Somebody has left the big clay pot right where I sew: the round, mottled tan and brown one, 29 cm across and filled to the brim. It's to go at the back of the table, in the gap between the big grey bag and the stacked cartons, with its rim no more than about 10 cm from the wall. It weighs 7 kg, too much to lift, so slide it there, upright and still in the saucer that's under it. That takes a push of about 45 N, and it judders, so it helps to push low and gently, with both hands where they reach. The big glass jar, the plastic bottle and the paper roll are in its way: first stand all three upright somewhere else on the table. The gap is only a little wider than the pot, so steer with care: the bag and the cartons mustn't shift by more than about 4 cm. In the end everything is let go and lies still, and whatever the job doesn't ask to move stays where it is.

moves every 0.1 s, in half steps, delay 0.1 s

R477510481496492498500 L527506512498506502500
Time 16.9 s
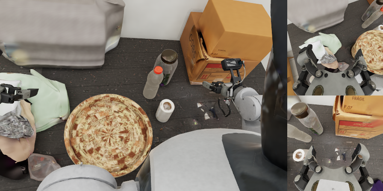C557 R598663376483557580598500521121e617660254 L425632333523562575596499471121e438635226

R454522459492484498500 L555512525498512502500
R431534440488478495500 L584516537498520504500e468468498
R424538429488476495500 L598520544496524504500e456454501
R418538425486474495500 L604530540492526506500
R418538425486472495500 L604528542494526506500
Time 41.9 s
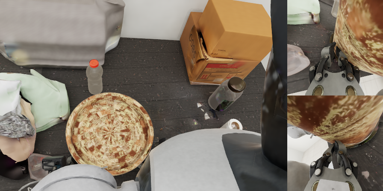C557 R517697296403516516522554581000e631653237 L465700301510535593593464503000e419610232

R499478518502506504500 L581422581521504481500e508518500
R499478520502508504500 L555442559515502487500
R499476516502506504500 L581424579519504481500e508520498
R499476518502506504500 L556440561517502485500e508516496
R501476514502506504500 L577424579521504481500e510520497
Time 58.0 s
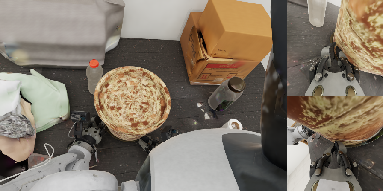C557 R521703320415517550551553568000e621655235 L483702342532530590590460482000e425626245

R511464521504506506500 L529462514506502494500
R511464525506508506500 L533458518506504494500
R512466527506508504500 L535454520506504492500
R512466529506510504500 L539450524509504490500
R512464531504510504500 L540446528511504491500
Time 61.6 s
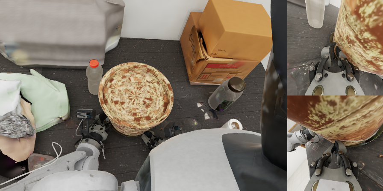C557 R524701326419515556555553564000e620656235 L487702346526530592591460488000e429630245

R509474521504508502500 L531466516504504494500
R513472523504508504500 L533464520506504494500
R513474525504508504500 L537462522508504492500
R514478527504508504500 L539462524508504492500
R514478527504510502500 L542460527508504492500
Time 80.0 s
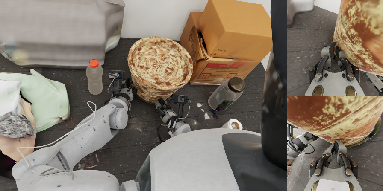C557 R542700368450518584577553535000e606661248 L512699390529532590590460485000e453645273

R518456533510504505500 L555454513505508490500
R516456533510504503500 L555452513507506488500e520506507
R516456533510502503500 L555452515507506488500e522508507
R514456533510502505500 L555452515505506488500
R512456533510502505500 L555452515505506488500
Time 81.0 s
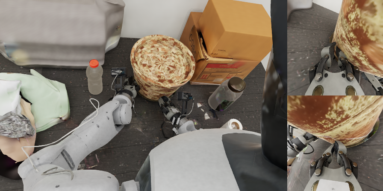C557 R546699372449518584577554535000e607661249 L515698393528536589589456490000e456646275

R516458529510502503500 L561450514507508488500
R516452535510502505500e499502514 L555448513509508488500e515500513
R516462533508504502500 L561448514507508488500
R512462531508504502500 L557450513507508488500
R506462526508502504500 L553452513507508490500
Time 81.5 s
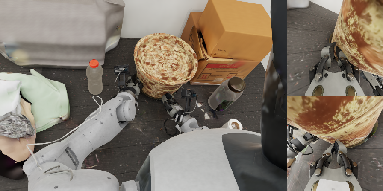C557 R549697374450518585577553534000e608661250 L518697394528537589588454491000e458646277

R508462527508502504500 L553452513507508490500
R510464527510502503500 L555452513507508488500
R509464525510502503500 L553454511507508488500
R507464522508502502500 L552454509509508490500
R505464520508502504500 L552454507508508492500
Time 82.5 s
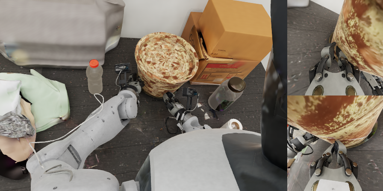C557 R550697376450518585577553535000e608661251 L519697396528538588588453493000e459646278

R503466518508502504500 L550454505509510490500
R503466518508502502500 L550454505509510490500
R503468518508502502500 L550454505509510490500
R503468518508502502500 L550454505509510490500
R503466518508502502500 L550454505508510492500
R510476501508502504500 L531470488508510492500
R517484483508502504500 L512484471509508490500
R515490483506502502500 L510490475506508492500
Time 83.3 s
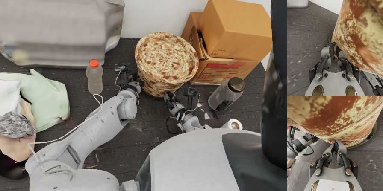C557 R551694375450514586577554535000e609661251 L520695395530535589587452490000e459646277

R532518496500506498500 L514508463506504500500
R553522513500510500500 L515522447506502504500
R553526517498510500500 L520532441504502504500
R548524529500510498500 L527530450504502506500
R548522539500512498500 L541530452506502506500
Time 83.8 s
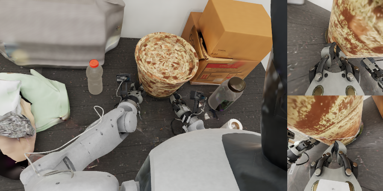C557 R560698376456513589578554531000e610661250 L523698385532530590587453485000e458648271

R532516530500508500500 L540522466
R518512533500510500500 L539524482504502504500
R515516543500512500500 L544520495508500506500
R506502534500508500500 L542510498e538512502
R495490522 L524494505
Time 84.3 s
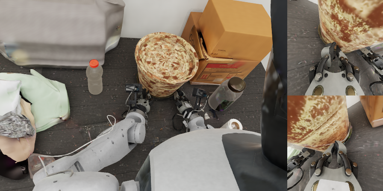C557 R566702384464514592581553524000e608661255 L533702380531526591589457482000e464651269

R489482511 L505486510
R485474511 L508482508
R483466513 L509478511
R481460517506500504500 L509474513
R481454521508500504500 L509468517
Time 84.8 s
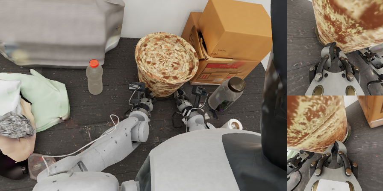C557 R566703385466517592583553520000e608662256 L534702381530528591589458483000e466651270

R481450523508498504500 L509464519
R478446527508498504500 L509458523
R478440529510498505500 L509454525506500496500
R476438531512498505500 L508452529508500496500
R476436531512498507500 L510450529508500496500
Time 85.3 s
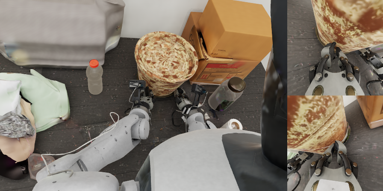C557 R566702387468520592583552518000e607662257 L534701382530531590590459485000e465651271

R474436531514498507500 L510450531508500496500
R474436529514498507500 L512452529508500496500
R476438531514498505500 L514452529510500495500
R474442531512498505500 L516454529510500495500
R470436534514498507500e479500521 L514454531508500494500
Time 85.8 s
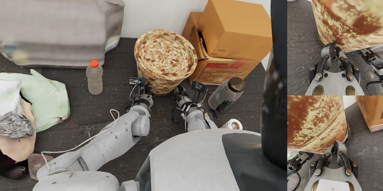C557 R566700389469520593584552517000e606662258 L534700384529532590590459485000e465650272

R470440534512498505500 L512452533506500494500
R457426546516498507500e472500530 L510450533506500492500
R466440538512500507500 L508450535506498492500
R468444526512498507500 L510458527506498494500
R472446526512496505500 L515460525506500494500
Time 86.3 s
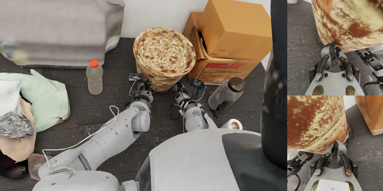C557 R565698393471519594584552515000e603662261 L533698388528532591590458488000e466650274

R472446528512496507500 L514458527504500492500
R472444528512498507500 L514456527504500492500
R472444526510498507500 L514456527506500492500
R472444526512496505500 L514456527506500492500
R472444526512496505500 L514456529506500492500
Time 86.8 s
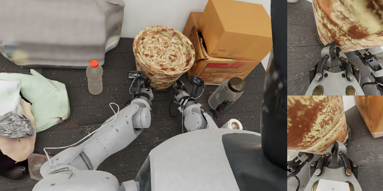C557 R564698395472519594584552514000e602661263 L533697390527534590589455490000e467650275

R472444526512496505500 L514454529506500494500
R472442530512498505500 L520448539504500492500e519498517
R472442530512498507500 L518456535504500492500
R466440530512496507500e485498521 L522454537504500492500e523498515
R468446530512496505500 L520458535504500492500e523500513
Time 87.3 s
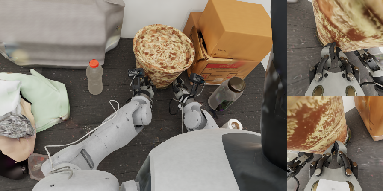C557 R565696398473519595584552513000e601661265 L533696392527534590588453492000e468649277

R462444530512496505500e483496523 L522456537504500492500e525500514
R500500500500500500500 L500500500500500500500
R500500500500500500500 L500500500500500500500
hold
L494506494
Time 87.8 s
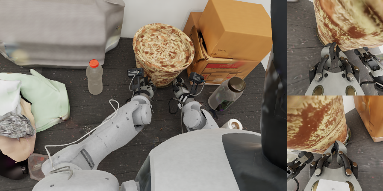C557 R564696398474519595584552513000e601661265 L532696392526535590588453492000e468649277

hold
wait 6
R500516498502498502500 L485516509502500498500
R496530496506496502500 L475532521504500496500
R492540498504494502500 L472536530504496496500
R488536501504492502500 L484526533504496494500
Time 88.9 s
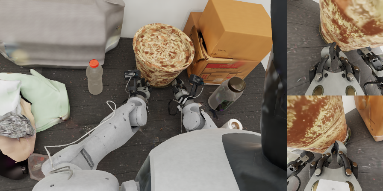C557 R564699398472515595583553516000e602661267 L529701394527533590588453491000e468649277

R486512507 L498506526
R487496509 L503492518
R487484509 L509480515
R486482507 L509480513
R483476509 L509478513
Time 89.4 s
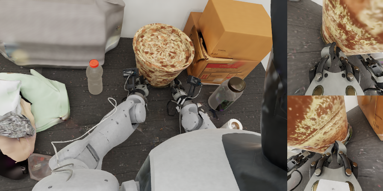C557 R563701400470515594583553518000e601661270 L528702398526532591587451492000e471649280

R481470513 L511472515
R481464515504500502500 L511466517500500496500
R479458519 L511460521
R479454521506500502500 L513456525502498494500
R478450525508498502500e487498513 L514452527504498492500
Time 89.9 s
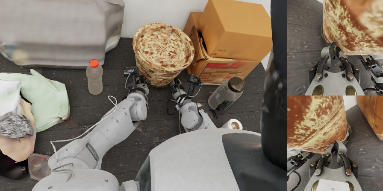C557 R563701400472518594584553515000e601661270 L528702398525536590587452495000e471648281

R474448527508498504500 L514448531506498492500
R464436536510496505500e481494523 L518440535507500490500e511496515
R468446532508498504500 L520438541507498488500e517494519
R453428545512496505500e472492532 L518446539507498490500
R500500500500500500500 L500500500500500500500
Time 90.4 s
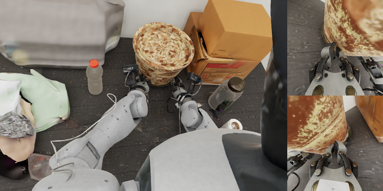C557 R564700401474518595584552513000e601661270 L528701400524539589586450499000e472648281

R500500500500500500500 L500500500
hold
R500504496
R500502496
R500502498
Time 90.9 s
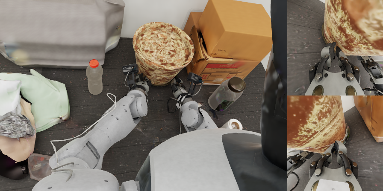C557 R564700401474518595584552513000e601661270 L528701400524539589586450498000e472648281

R500504498
R498504498
hold
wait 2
R498506496502498502500 L498504498502500498500
R496510494504496502500 L496510494504500498500
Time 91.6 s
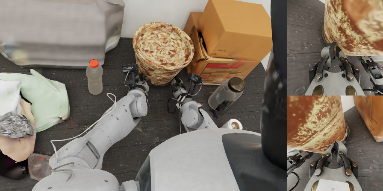C557 R564700401474518595584552513000e601661270 L528701400525538589586449498000e472648281

R494514496506496502500 L498516496506500498500
R490512501506496502500 L506516500506500498500
R487500509 L510504505
R487486513 L512492509
R487478513 L509482511
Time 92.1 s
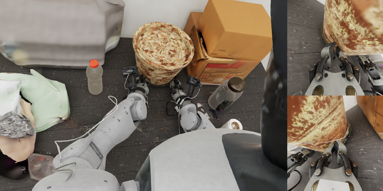C557 R563703401471515595583553517000e601661271 L528703400525534591586448496000e474648281

R487476511 L509478511
R487476511 L511470513
R485470513 L511464517
R483464515 L511460519502500494500
R483460519 L511454523504500494500
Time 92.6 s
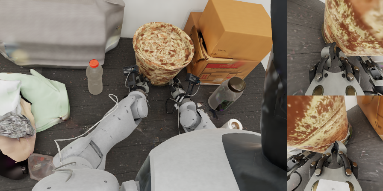C557 R562702402472517594583553515000e600660272 L528703401524538590586449498000e474648282

R483456521506500502500 L512450527504500494500
R482450525508500502500 L512446529506500492500
R482446527508500502500 L514444531506500492500
R482444527510500505500 L516442531508500492500
R480442529512500505500 L518442531508500492500
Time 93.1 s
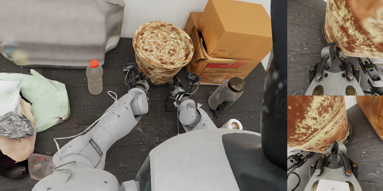C557 R562701403473520594584552513000e599660273 L527702402523541588586448502000e474647283

R480444531512500505500 L520444531507500490500
R480444531512500503500 L522446531507500490500
R480444531512498503500 L522446531508500492500
R478444529510498505500 L524448529508500492500
R478444529510500505500 L526448530506502492500
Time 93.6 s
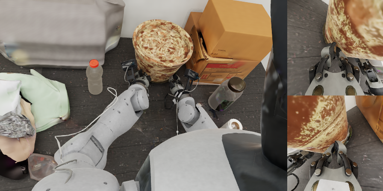C557 R561700406475520595585552512000e598660275 L527700405522542588584447505000e475647285

R478444529512500505500 L530442534507502490500e517492517
R472436540512500505500e482492527 L526446534507500490500e517492515
R472444534510498505500 L543424551509502486500e530486528
R461424552514498505500e476488541 L530442540507500490500
R468440538512498505500 L528446528508502492500
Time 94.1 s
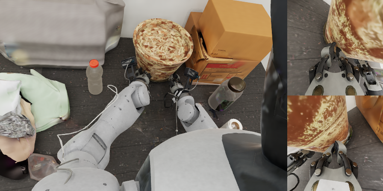C557 R561699407476519595585552511000e598659276 L527700407521544588583445507000e476646286

R459436544512498505500e478488535 L536438536509502490500e519488521
R468442538510498505500 L530446532507502490500
R459434544512496505500e476488535 L532442530509502490500e515492515
R466444532510498503500 L534442532509502490500e519490517
R466440526512496505500e485492517 L526452528506502492500
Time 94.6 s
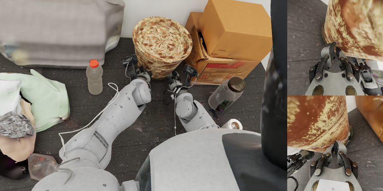C557 R560698410477519595585552510000e596659278 L527698409521544587582444509000e477645287

R466442528512496505500e485492519 L532444532510502493500e517490519
R471450524510496505500 L527454524508502494500e513492513
R500500500500500500500 L500500500500500500500
R500500500500500500500 L500500500500500500500
R499502488 L504500496
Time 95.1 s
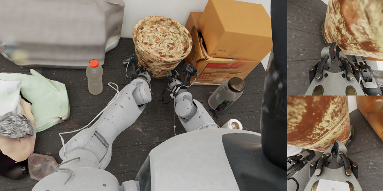C557 R559697410477519595585552510000e596658279 L528698409521544587582443509000e477645287

R501502490 L504498494
R500502494 L500504494
L496502498
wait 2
R505488480 L491492477
R512480461 L485484457
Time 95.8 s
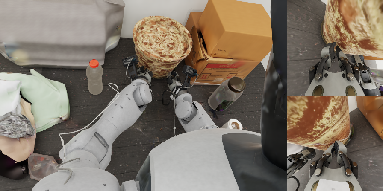C557 R559697408476518595584553511000e597659276 L528697408521543587582443508000e476646286

R517480451498498494514 L485480449502504506514
R517482453499496488512 L487480453503506512510
R514480459499494480528 L489478457507510520530
R514480459497494476520 L488480459508514527523
R514476461498492474535 L486478459510516529537
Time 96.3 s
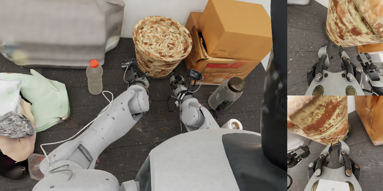C557 R563692398476522595589543513023e602661265 L524692397520543588588452503023e465648278

R514476461498492472525 L486478461510516529525
R516476463498492472537 L488478461510514531537
R514476463496492472525 L488476461510514531525
R516476463496492470537 L490474461510516529537
R514474463498490472525 L486476463510516531525
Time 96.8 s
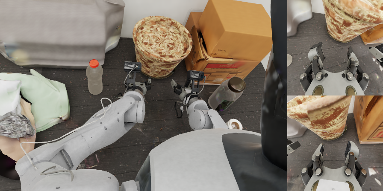C557 R566686389476532592596520518078e612661258 L521686388521540589597478487078e453644275

R514476463498490472537 L486476463510514531537e461480488
R514476463498492472525 L488474463510514529525e463480488
R507484478499496484514 L493488476505508516515
R502494492 L496498492500504506500
hold
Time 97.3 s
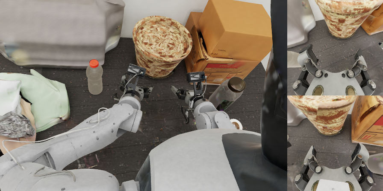C557 R569681381478538590597501523119e620660255 L518681380521538590597500477120e444639274

hold
hold
hold
hold
hold
